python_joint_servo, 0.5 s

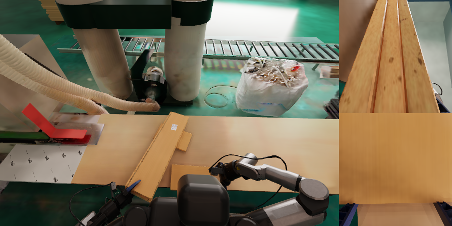R joints 70 -123 -64 -129 67 -46 40, 272 -211 16, 1 37 -93, 100 -3 0, 102. L joints 85 73 22 -133 20 -52 -21, 196 257 112, 75 -66 -11, 11 -4 99, 55. Camera -48 62 1046, 65 4 -76, 4 -100 -1
right.servo_j([1.225, -2.141, -1.116, -2.246, 1.176, -0.804, 0.702])
right.gripper.move(0.102)
left.servo_j([1.490, 1.267, 0.378, -2.313, 0.341, -0.904, -0.362])
left.gripper.move(0.055)

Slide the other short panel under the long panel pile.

right.servo_j([1.199, -2.218, -1.124, -2.304, 1.245, -0.747, 0.879])
left.servo_j([1.443, 1.274, 0.320, -2.277, 0.333, -0.920, -0.347])
left.gripper.move(0.015)
